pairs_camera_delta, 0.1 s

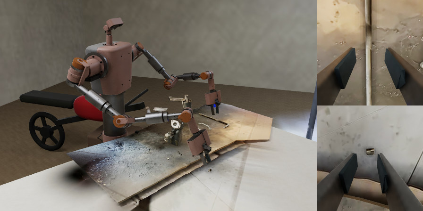R 258 300 1558, 37 91 18, -66 39 -64, 29. L 426 53 2183, 16 98 15, -76 22 -61, 42. Camera 865, 0 -94 -34

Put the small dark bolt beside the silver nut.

R: position x=-20 y=-33 z=+11 rotation rx=+1.7 ry=+2.3 rz=+2.4 grip=-1 | L: position x=+0 y=+0 z=+0 rotation rx=+0.0 ry=+0.0 rz=+0.0 grip=+1
